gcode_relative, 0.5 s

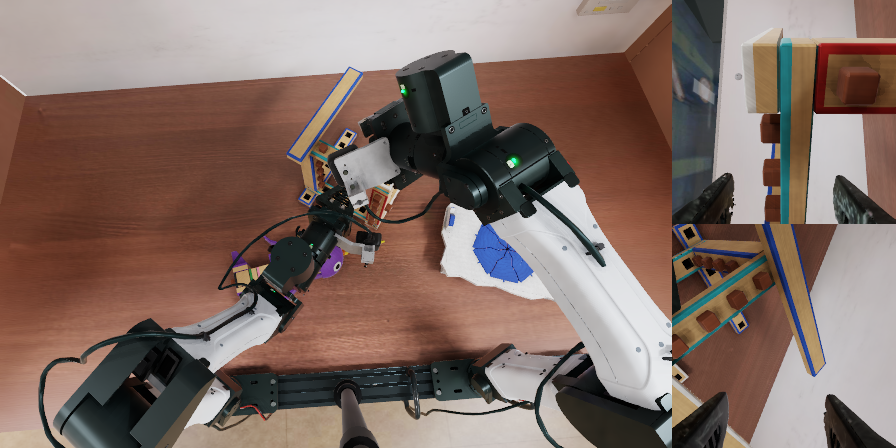R 360 -40 324, 60 37 -71, 60 37 71, 46. L 330 -13 206, 82 -58 -1, 0 1 -100, 45. Camera 72 31 786, 32 -2 -95, -7 -100 0

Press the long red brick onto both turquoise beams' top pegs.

T1 G91 G1 X0.0 Y0.0 Z0.0 A0.0 B0.0 C0.0 S46.6
T2 G91 G1 X-0.9 Y72.3 Z67.0 A-10.7 B12.2 C9.7 S45.6
